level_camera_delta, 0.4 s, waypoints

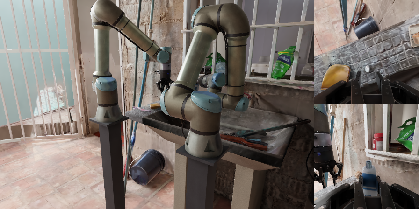R 258 240 1347, -20 21 96, 98 5 20, 31. L 56 339 1442, 0 100 0, 87 0 50, 38. Camera 415, 0 28 96, 100 0 0

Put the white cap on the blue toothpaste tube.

R500500500500500500469 L498561500500493500499
